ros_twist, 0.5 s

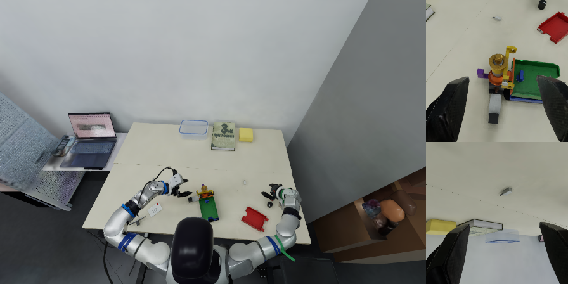R 344 -324 112, 53 45 -72, -63 78 2, 60. L 306 82 213, 32 -77 -56, -93 -37 -2, 59. Camera -48 -63 1021, 62 3 -79, 2 -100 -2

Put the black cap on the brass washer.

right_twist: {linear: {x: -0.053, y: -0.040, z: -0.043}, angular: {x: -0.38, y: 0.30, z: 0.33}}
right_gripper: {position: 0.060}
left_twist: {linear: {x: -0.003, y: 0.010, z: 0.007}, angular: {x: -0.04, y: -0.02, z: 0.05}}
left_gripper: {position: 0.060}
